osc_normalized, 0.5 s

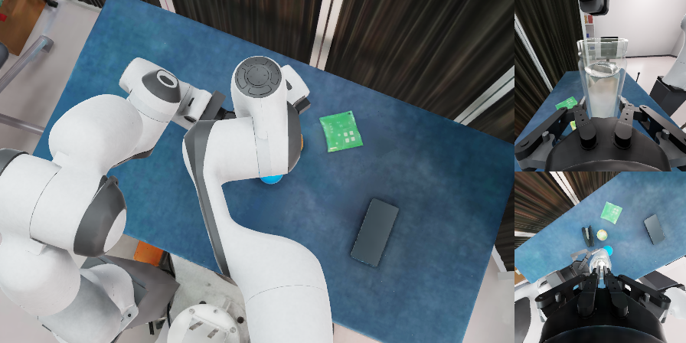R 478 98 328, 2 0 -100, -37 -93 -1, 8. L 471 104 183, 7 -94 -34, -100 -8 0, 59. Camera 218 -64 1473, 16 11 -98, 53 -85 -1

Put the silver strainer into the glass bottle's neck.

[-0.001, 0.001, 0.002, -0.009, -0.003, -0.004, 0.81, 0.001, 0.000, 0.003, 0.000, 0.000, 0.000, 0.54]
